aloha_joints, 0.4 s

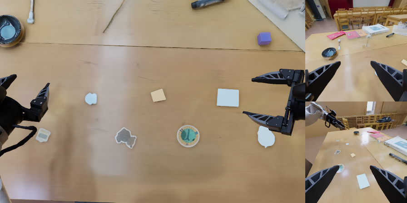R joints -135 -17 118 -110 47 4 58, 317 -232 171, 25 82 -51, 95 -32 -5, 82. L joints 117 -81 -125 -134 5 49 -51, 355 300 152, 80 -23 -56, -27 -96 1, 82. Camera 149 0 858, 23 0 -97, 0 -100 0
[2.034, -1.418, -2.174, -2.346, 0.082, 0.849, -0.893, 1.00, -2.361, -0.302, 2.068, -1.919, 0.816, 0.072, 1.016, 1.00]

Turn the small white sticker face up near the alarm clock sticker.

[2.034, -1.418, -2.174, -2.346, 0.082, 0.849, -0.893, 1.00, -2.667, 0.055, 2.136, -1.873, 1.215, -0.189, 1.006, 1.00]
